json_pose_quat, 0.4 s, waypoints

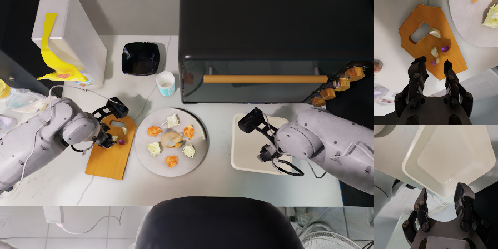R 331 -237 137, 4 3 -100, 65 -76 0, 69. L 384 286 66, 6 -7 -100, -70 -71 1, 40. Camera 188 14 877, 29 0 -96, 1 -100 0
{"right": {"position": [0.331, -0.237, 0.137], "rotation": [0.009, -0.939, -0.344, -0.024], "gripper": 0.069}, "left": {"position": [0.384, 0.286, 0.066], "rotation": [0.023, 0.925, -0.378, 0.043], "gripper": 0.040}}

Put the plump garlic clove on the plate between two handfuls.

{"right": {"position": [0.330, -0.237, 0.137], "rotation": [0.009, -0.938, -0.344, -0.023], "gripper": 0.070}, "left": {"position": [0.393, 0.283, 0.059], "rotation": [0.013, 0.991, -0.132, -0.002], "gripper": 0.039}}
